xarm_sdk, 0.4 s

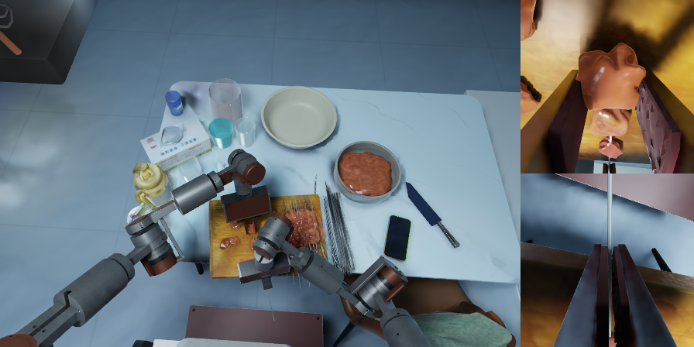R 320 -26 40, 0 0 -100, -30 95 0, 2. L 477 26 51, -37 -13 -92, 32 -95 0, 24. Camera 42 -32 1258, 47 3 -88, 6 -100 0
right.set_servo_cartesian([320.1, -26.2, 40.4, 180.0, -0.2, -162.2])
right.set_gripper_position(18)
left.set_servo_cartesian([477.4, 26.3, 50.7, 179.8, 23.0, 18.6])
left.set_gripper_position(239)

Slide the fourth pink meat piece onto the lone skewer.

right.set_servo_cartesian([320.0, -26.3, 40.4, 180.0, -0.2, -162.3])
right.set_gripper_position(0)
left.set_servo_cartesian([476.9, 25.2, 46.4, 180.0, 22.8, 18.1])
left.set_gripper_position(199)
